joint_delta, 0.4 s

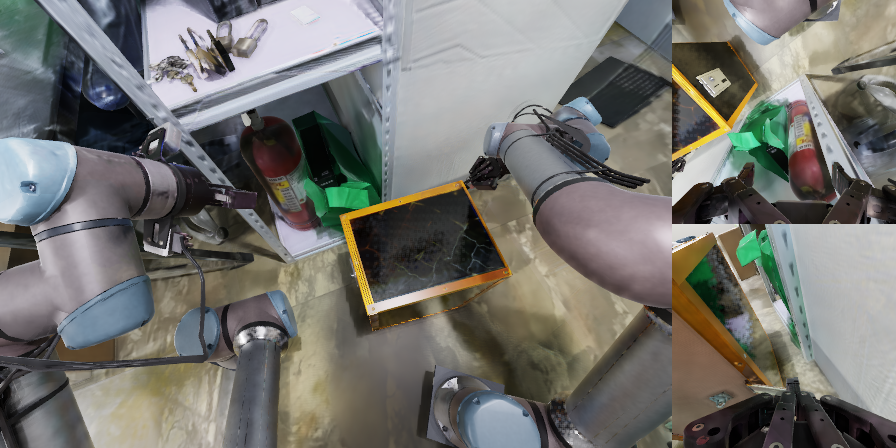R joints -86 -123 -90 -79 132 81, 571 -231 275, -33 64 -69, 94 19 -28, 0. L joints -60 -34 -115 -96 75 29, 262 230 606, 49 -2 -87, 3 100 -1, 88. Camera 58 -90 1048, 37 23 -90, 26 -96 -14

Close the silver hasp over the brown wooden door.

R510503474532503512500
